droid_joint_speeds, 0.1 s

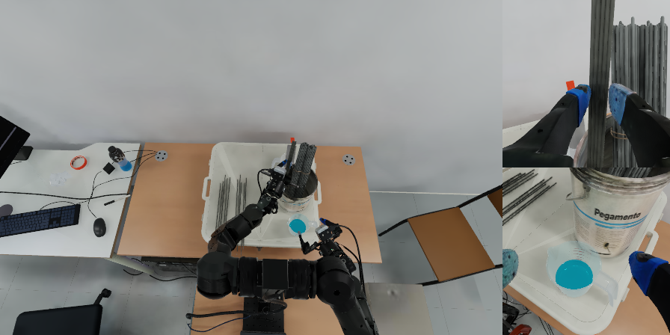R joints -44 30 12 115 16 25 -1, 222 -160 193, 80 45 -40, 52 -85 7, 93. L joints -39 -2 57 59 -37 19 -15, 459 -72 275, 90 -42 7, -43 -90 4, 17. Camera -81 45 1240, 47 3 -88, 4 -100 -1

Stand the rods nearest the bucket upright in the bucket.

[0.00, 0.00, 0.00, 0.00, 0.00, 0.00, 0.00, 0.00, 0.04, 0.02, 0.00, -0.09, 0.00, -0.03, -0.07, 0.88]
